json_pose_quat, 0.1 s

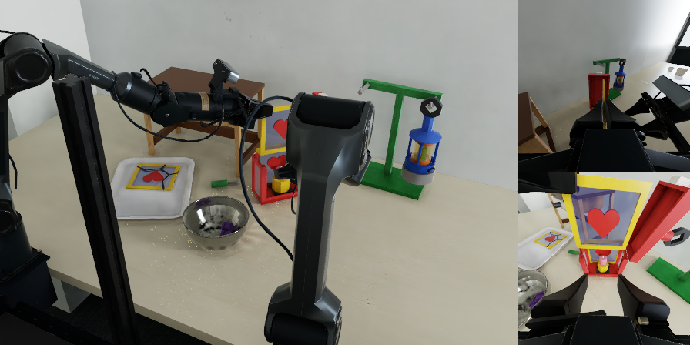R 407 -130 135, 58 62 -53, 73 -69 -1, 49. L 430 -35 239, 73 -64 -22, -66 -75 1, 4. Camera -442 -448 706, 75 37 -54, 44 -90 0
{"right": {"position": [0.407, -0.130, 0.135], "rotation": [0.194, -0.804, -0.346, -0.443], "gripper": 0.049}, "left": {"position": [0.430, -0.035, 0.239], "rotation": [0.224, 0.732, -0.269, 0.584], "gripper": 0.004}}

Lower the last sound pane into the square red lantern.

{"right": {"gripper": 0.050}, "left": {"position": [0.427, -0.041, 0.233], "rotation": [0.232, 0.717, -0.279, 0.595], "gripper": 0.000}}
